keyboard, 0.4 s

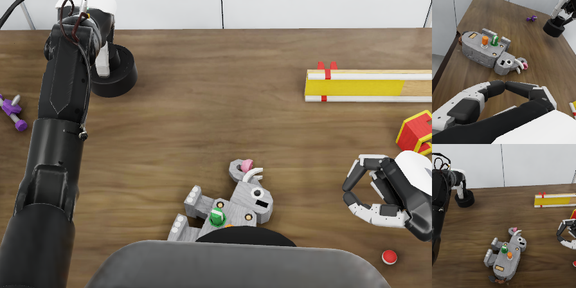R 141 746 369, -87 46 16, 4 -27 96, 0, tips -5 135 174, -4 152 172, -14 122 115, -33 124 111, -52 127 109. L -237 763 654, 0 100 -2, 2 2 100, 44, tips 10 109 183, 8 173 178, 17 123 114, 36 124 110, 55 127 108. Camera 864, -5 85 52, 100 6 0

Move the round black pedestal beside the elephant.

L> d48 f1 s3 e10 x20
